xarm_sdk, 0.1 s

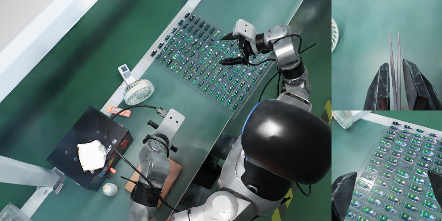R 231 -283 150, 74 31 -60, 37 -93 -3, 82. L 244 4 84, 14 -64 -75, -99 -4 -15, 13. Camera 128 192 851, 19 -28 -94, -83 -56 0
right.set_servo_cartesian([231.1, -282.6, 150.2, -177.5, -53.4, 19.7])
right.set_gripper_position(850)
left.set_servo_cartesian([243.5, 4.1, 84.3, -169.1, -39.9, -94.7])
left.set_gripper_position(129)

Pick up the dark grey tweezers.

right.set_servo_cartesian([231.1, -282.5, 150.3, -177.5, -53.4, 19.7])
left.set_servo_cartesian([246.6, 15.8, 89.6, -167.5, -35.4, -105.6])
left.set_gripper_position(118)
